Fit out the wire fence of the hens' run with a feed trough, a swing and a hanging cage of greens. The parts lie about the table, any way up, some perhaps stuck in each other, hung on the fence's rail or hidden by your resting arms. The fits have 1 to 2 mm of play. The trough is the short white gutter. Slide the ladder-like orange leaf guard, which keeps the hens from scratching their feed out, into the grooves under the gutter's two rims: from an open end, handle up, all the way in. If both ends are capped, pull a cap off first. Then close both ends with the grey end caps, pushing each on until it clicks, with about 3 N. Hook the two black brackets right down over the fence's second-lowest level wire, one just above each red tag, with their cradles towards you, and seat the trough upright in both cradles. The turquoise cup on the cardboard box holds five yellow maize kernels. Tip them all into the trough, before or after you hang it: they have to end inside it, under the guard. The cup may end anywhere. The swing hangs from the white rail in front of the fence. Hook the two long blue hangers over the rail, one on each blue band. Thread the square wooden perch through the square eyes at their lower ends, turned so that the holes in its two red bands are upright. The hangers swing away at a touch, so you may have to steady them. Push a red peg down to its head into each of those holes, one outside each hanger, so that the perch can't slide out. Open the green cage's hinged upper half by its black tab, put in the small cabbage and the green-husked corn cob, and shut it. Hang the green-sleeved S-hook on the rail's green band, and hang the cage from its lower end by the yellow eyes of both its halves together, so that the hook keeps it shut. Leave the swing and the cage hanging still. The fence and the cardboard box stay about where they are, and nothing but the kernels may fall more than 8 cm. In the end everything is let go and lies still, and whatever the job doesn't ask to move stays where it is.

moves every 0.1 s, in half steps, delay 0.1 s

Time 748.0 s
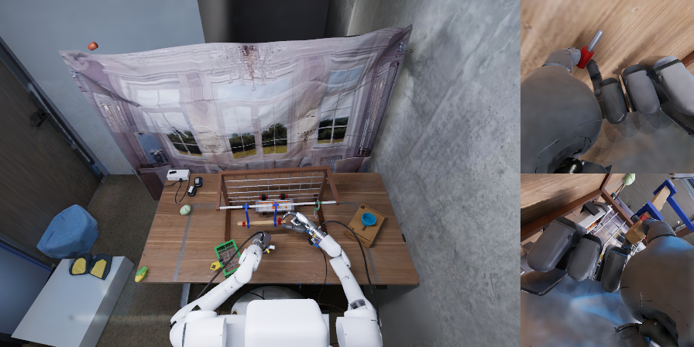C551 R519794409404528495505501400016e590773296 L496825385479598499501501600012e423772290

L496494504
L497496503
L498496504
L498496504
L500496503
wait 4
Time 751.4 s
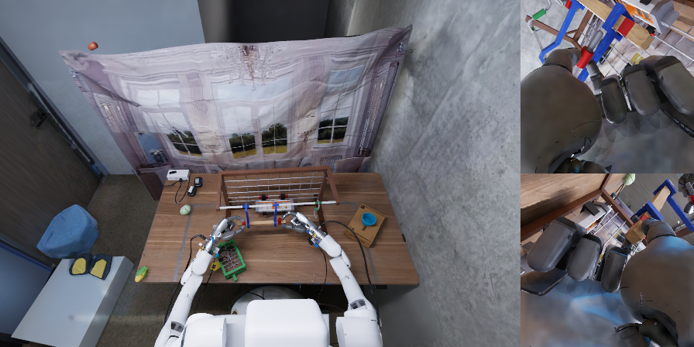C551 R519794409404528495505501400016e590773296 L470779398592531522481489597012e414769274

L496498522500498492491
L498498518502500493491
L498498515502500493491
L495498515500500494491
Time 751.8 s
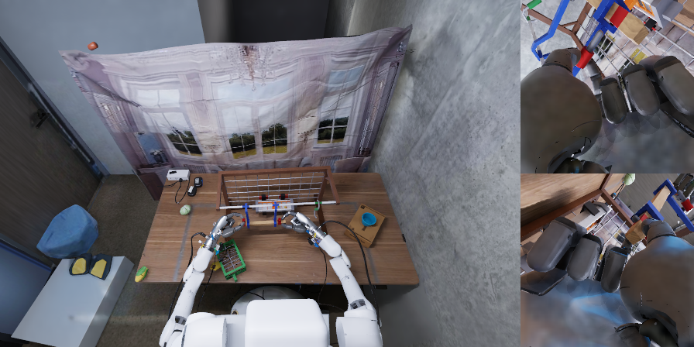C551 R519794409404528495505501400016e590773296 L469779402594526523480489597012e416771279

L497498514500500494491
L497498514
L500500508
hold
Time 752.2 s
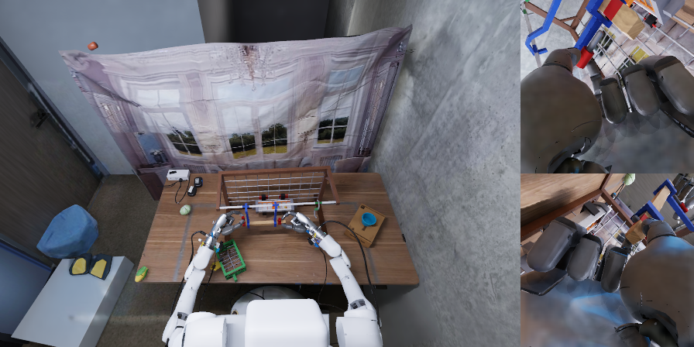C551 R519794409404528495505501400016e590773296 L468779405594523523479489597012e418771282

hold
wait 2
L499506499503500497491
L496512498504500496491
L496516501504498496491
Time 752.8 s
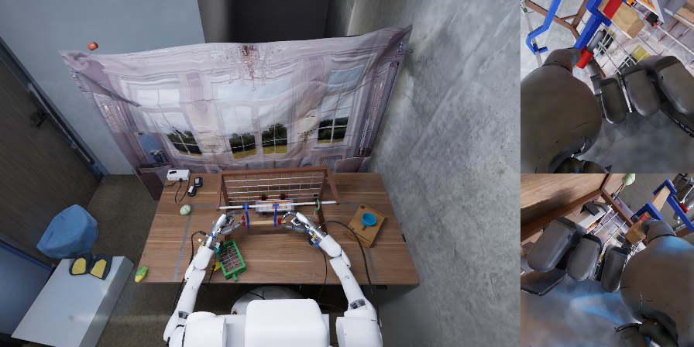C551 R519794409404528495505501400016e590773296 L468779405595522523479488597012e419771283

L499510501
L499504501
hold
hold
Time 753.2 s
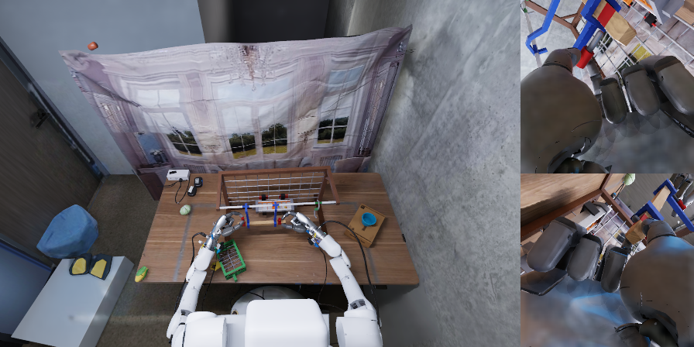C551 R519794409404528495505501400016e590773296 L468781405595520524478487597012e421772285

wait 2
L500506503
L500512503501500501491
L500510503
L499510501
